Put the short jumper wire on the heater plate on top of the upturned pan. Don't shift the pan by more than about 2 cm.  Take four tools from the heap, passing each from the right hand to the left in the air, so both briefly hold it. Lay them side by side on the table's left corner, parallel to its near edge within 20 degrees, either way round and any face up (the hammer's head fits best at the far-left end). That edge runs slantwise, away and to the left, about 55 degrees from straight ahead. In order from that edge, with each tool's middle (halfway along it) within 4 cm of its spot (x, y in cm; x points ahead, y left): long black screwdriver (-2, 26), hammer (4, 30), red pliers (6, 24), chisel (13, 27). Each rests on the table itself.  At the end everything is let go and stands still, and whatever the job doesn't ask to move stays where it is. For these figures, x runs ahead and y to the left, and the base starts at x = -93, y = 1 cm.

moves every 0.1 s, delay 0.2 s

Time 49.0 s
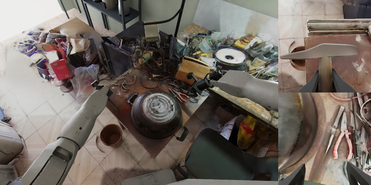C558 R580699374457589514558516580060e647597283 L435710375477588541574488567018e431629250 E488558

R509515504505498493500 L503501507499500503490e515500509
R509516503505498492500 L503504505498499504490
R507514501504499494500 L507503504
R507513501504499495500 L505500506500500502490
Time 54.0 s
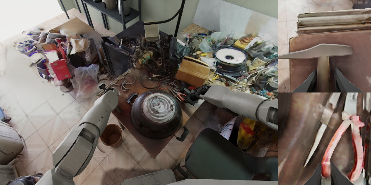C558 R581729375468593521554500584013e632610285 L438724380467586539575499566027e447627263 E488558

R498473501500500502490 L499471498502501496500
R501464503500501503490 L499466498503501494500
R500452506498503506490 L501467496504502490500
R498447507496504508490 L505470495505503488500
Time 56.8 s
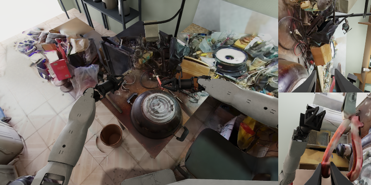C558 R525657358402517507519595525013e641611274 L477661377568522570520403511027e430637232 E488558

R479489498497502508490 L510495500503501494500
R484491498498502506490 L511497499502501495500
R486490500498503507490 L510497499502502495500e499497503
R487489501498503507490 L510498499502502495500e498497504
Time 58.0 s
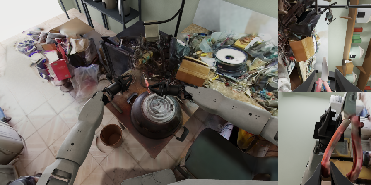C558 R509653355401498514500599513013e633620271 L489657376574501568501400501027e432637234 E488558

R500491504 L495498502
R500491504 L496498501
R500491504 L497498501
R500491503 L497498501
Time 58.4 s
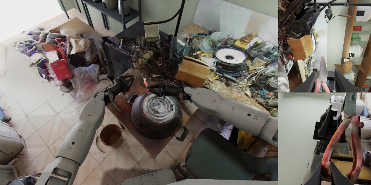C558 R509654354401498514500599513013e632620271 L489658376574501567501400501027e432637234 E488558

R500493502 L498498501
R500495501
R500497501
R500498501
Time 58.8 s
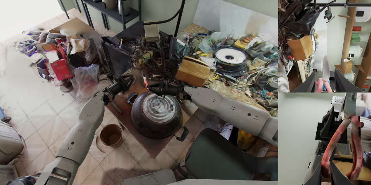C558 R508652355401497515499599513013e632620271 L488657377574501568501400501027e431637234 E488558

R500498501
R500498501
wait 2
L504499501500500500521
L507499502501500500521
L515499505501500500512
L521498507
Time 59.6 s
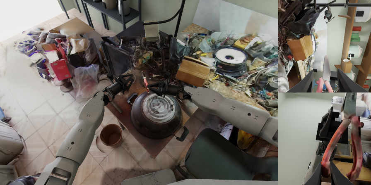C558 R508652355401496515498599513013e632620271 L488657377574501568501400501046e432637235 E488558

L528496508
L529497506
L523499505500500501500
L515500503
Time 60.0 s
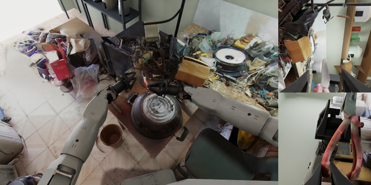C558 R508652355401496515498599513013e632620271 L495656380573499568500400499047e435637237 E488558

L512501502
L512501502
L513501502
L513501502
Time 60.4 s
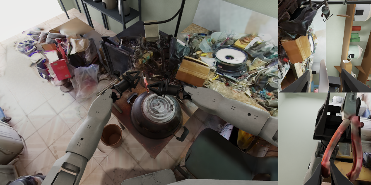C558 R508652355401496515498599513013e632620271 L499656381573500568501400499047e438638239 E488558

L512501502
L511502502
L510501502
L508501501
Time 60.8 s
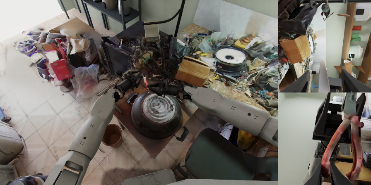C558 R508652355401496515498599513013e632620271 L502656382573499568500400499047e440638240 E488558

L505501500
L503501500
L503502500
L503502500
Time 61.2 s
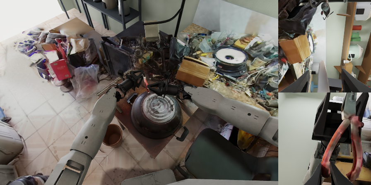C558 R508652355401496515498599513013e632620271 L503656382573499568500400499047e441638240 E488558

L503501500
L503500500
L502499500
hold
hold
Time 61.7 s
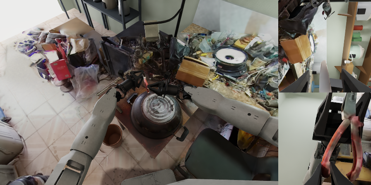C558 R508652355401496515498599513013e632620271 L504656382573500568501400499047e441638240 E488558

hold
L500499500501500500460
L500499500501500500460
L500499500500500499468
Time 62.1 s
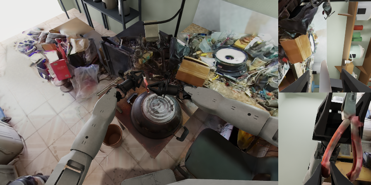C558 R508652355401496515498599513013e632620271 L504657382573501568502400499033e441638240 E488558

L500499500500499499485
L500499500500499499485
L500499500500500499485
hold
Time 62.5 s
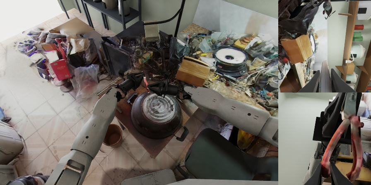C558 R509652355401496515498599514013e632620271 L504657382573501568502400499017e441638240 E488558

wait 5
R500499500500500501540
R501499500500500500540 L499498500
R507501501500500499540 L493499498
R514504503500500498521 L488498497500500501490
R523505507501500497507 L481501497499499504490
R531506511501499494500 L472505498497498508490
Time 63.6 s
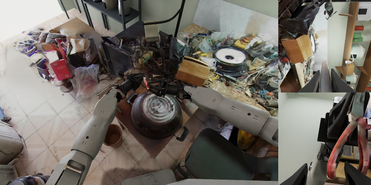C558 R509650355401494515496599514059e633619272 L504658381573501568501400500017e440638239 E488558

R536510516503499490500 L467509500495497512490
R536510520505499488500 L466511501495496513490
R525507515504499491500 L477506501497497509490
R523508515504498489500 L480508502495497511490
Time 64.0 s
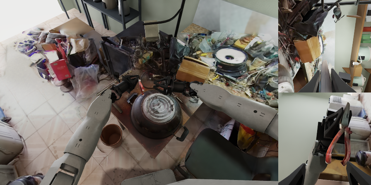C558 R520653361401504513506598518060e637615273 L493663380570515570514401507017e435637237 E488558

R526514517506497485500 L476514503493496515490
R520511514504498488500 L483506503496498511490
R523509518505499488500 L481504504496498511490e496497500
R527513519506498484500 L475510504494496516490e495497501
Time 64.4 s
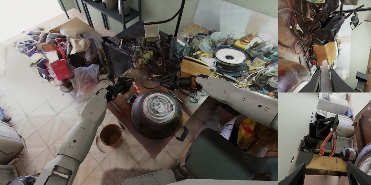C558 R528656367402518511520594526060e639611277 L486669380564531571528405516017e431636236 E488558

R522512515504499487500 L481506503496497512490
R523508518505499488500 L483506503496497511490
R526514519506498485500 L477512503494497515490
R520512514504498488500e504485511 L481507504496497511490
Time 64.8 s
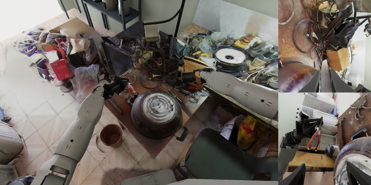C558 R535659373406532511534588534060e640607280 L479673381554546570542412525017e430635237 E488558

R521511515504499488500e503485512 L480507505496497512490
R525517518507498484500 L476514504493496516490
R526525519508498481500 L472518505492495519490
R524529517508498481500 L473519505492495518490
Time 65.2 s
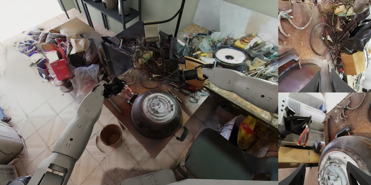C558 R542666379413549510548577542060e640603284 L472680381541561567556425534017e428634239 E488558

R519534512508498482500 L477522504492495518490
R517536510507498482500 L479523504492495518490e512498513
R508523505504498489500 L490511504496497511490e511500509
R508523505504498489500 L495513503495498511490
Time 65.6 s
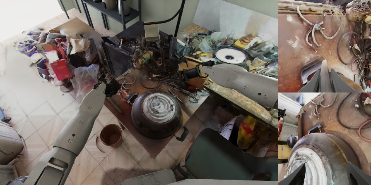C558 R552678385428568515564556552060e639601288 L460691381519577560570446547017e429632243 E488558

R513528509506498486500 L487517503494496514490
R512522507505499488500 L484512504495496512490
R509524504504499489500 L488512504495497511490
R512530506506498485500 L486517503494496515490
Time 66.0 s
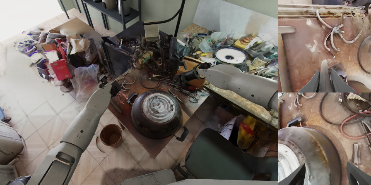C558 R555687388439577519571542557060e635602290 L457699381505584555575461553017e433632247 E488558

R510524505504498488500 L487510505496497513490
R505521503504498491500 L494510504496498510490
R508522505505498489500 L493512503495497511490
R510524505505499488500 L490513503495496513490
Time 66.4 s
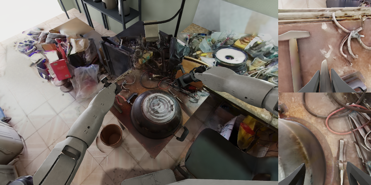C558 R557696389450584522574527562060e632604291 L454705381491587549578476558017e437631252 E488558

R503516500502499494500 L495504504497498508490
R502512500502499495500 L498502505498498506490
R505513500502499493500 L496504503498498507490e516498509
R505514500502500493500 L495505502497498507490
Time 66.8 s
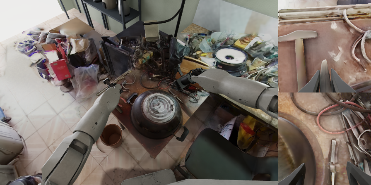C558 R559702391459587526575516564060e629605292 L452711381480588543578488561017e443630256 E488558

R502512499501500495500 L499504501497498505490
R502511499501499495500 L499503501498499505490
R505511498501499495500 L497500503499499505490
R505510499502500495500 L495500503499499506490
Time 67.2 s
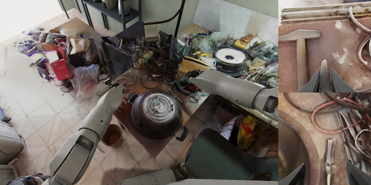C558 R560706391465589528575509565060e627607293 L451714381473588539577495563017e447630259 E488558

R504509500502500496500 L496501502498498506490
R503508498501500497500 L497499503499499504490
R503506498 L499495504
R503504498 L497493504
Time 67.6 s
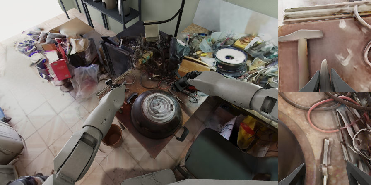C558 R560708392469590531575504566060e626607293 L451717381469588537576500564017e450629261 E488558

R504503498 L496494503
R504503498 L496494503
R504503498 L496494503
R504503498 L497495502
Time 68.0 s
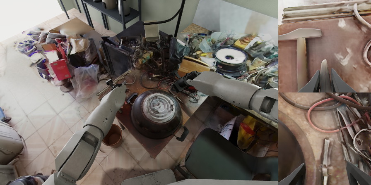C558 R560708392469590531575504566060e625608293 L451716381468587537577500564017e450628261 E488558

R502502498 L498496501
L499498500
hold
hold
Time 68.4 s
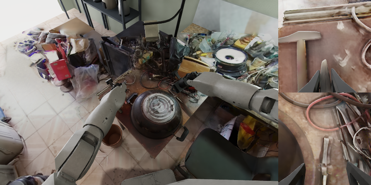C558 R561709392470590531575503566060e625608293 L451715382468587538577501564017e450628262 E488558

R500504499499498500478 L499503500
R499509499499496500478 L499506501
R496519499499493501488 L498512502
R493523500499492502500 L503516503
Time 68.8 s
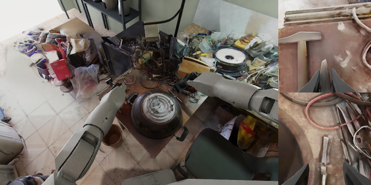C558 R562712390470591529574503567036e624608293 L449716381466587537576502565017e451628262 E488558

R494514502500496501500 L506510502500501499490
R494511502500497501500 L507508502
R495512502500496502500 L504508503
R499514502499497501500 L502509502500501500490
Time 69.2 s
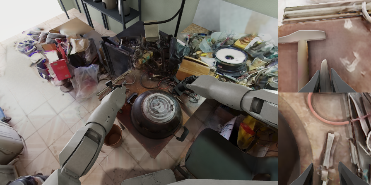C558 R560720390466591525568505573036e618611295 L449721381467587537576502565017e454627265 E488558

R495512500499498501500 L503508501
R494506501 L504504502
R495504502 L504503502
R497504502500499500500 L503503502
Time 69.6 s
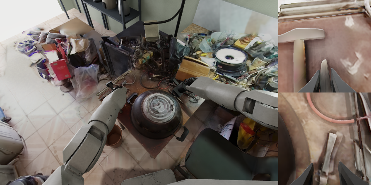C558 R560726390465591523566506575036e614613296 L449724381466587536576503565017e457626267 E488558

R499505501 L503503501
R497504501 L503503501
R496503501500499501500 L503503501
R497503501 L503503501
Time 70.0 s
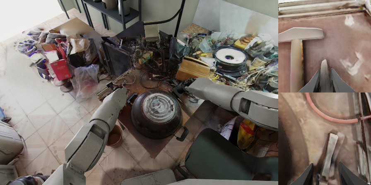C558 R560728390465591523566506575036e611614296 L449725382466587536576503565017e458625268 E488558

R497502501 L503502501
R497502501 L503501501
R497501501 L504501501
R498501501 L503500501
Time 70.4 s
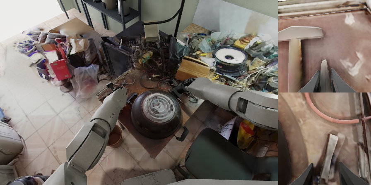C558 R560729390464591522565507576037e610614297 L449726382466587536576503564017e459625268 E488558

R498501501 L503500501
R498501501 L503500501
R498501501 L502501500
R498501500 L502500500
R498501500 L502500500
R498501501
R498501501
R498501501
R498501501
R498501501
R498500501502499500464 L501500501500500500514
R498500501502499500464 L501500501500500500510
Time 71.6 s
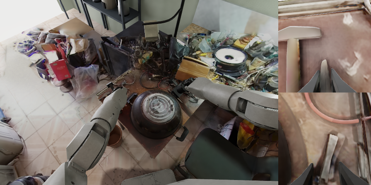C558 R560729390464591522565508576037e609614297 L449726382466587536577503564017e459624269 E488558

R500500500502500499479 L502500500500500499508
R500500498500500500488 L497500496
R502500498500501500488 L496499497
R500500498500500500488 L498499498
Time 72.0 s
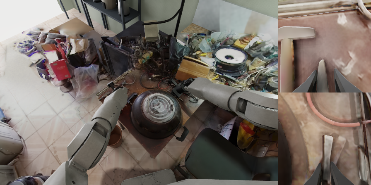C558 R559729391464590523564506576014e609614297 L451726383468587538577500563026e460624269 E488558

R500500498 L497497498
L498493499
R499493498 L499485499
R499486498 L499478498500500499500
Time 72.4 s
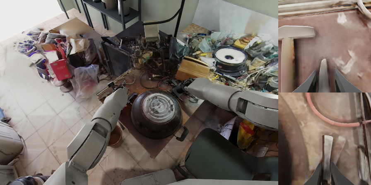C558 R559729391464590524564506576014e611614296 L451725383468587538577501563026e458625267 E488558

R499474500499501502490 L500471498502501496500
R504465504499502502490 L499468496503502494500
R504455507498503505490 L500469493505502490500
R501451508497503508490 L502471491506503487500
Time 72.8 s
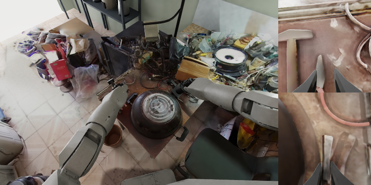C558 R557723387463591521564509576014e616611296 L454714383473587540578496562026e450629261 E488558

R497451506494505512490 L505473490507504486500e478514467
R495453504492506515490 L507474490507504485500e482513467
R494456502492506516490e515494494 L511475489507504484500
R494458501492506516490e513496493 L516475489508505483500
